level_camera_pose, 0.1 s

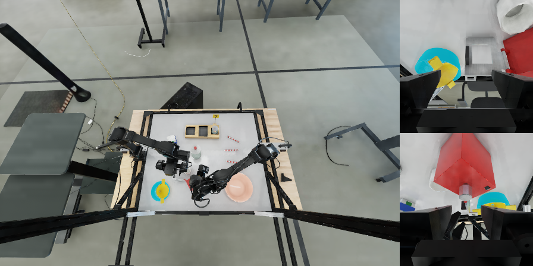R -59 886 96, -60 78 15, -23 1 -97, 43. L -192 916 148, -7 86 -51, 99 2 -11, 78. Camera 1026, -2 91 42, 100 3 0
R485721274440578515477501403043 L452729287493586449599502489078

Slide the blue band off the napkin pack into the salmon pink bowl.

R485721274440578515477501403044 L452728287493586449599502489078
